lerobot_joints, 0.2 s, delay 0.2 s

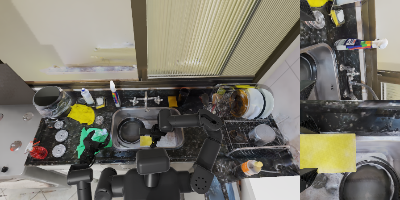R joints -106 -34 97 -122 -100 71 -1, 319 -15 215, -1 23 -97, 100 -3 -2, 67. L joints 33 18 52 -157 44 55 -24, 370 331 316, 91 -27 -30, -28 -96 1, 108. Camera -93 9 1408, 55 -2 -84, -4 -100 0
{"right_j1.pos": -105.7, "right_j2.pos": -33.7, "right_j3.pos": 96.8, "right_j4.pos": -122.2, "right_j5.pos": -99.8, "right_j6.pos": 70.6, "right_j7.pos": -0.7, "right_grip.pos": 62, "left_j1.pos": 33.1, "left_j2.pos": 18.4, "left_j3.pos": 51.6, "left_j4.pos": -156.9, "left_j5.pos": 44.2, "left_j6.pos": 55.4, "left_j7.pos": -24.3, "left_grip.pos": 100}

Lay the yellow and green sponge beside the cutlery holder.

{"right_j1.pos": -107.0, "right_j2.pos": -42.4, "right_j3.pos": 99.5, "right_j4.pos": -121.6, "right_j5.pos": -102.0, "right_j6.pos": 71.2, "right_j7.pos": -2.7, "right_grip.pos": 48, "left_j1.pos": 33.1, "left_j2.pos": 18.4, "left_j3.pos": 51.6, "left_j4.pos": -156.9, "left_j5.pos": 44.2, "left_j6.pos": 55.4, "left_j7.pos": -24.3, "left_grip.pos": 100}
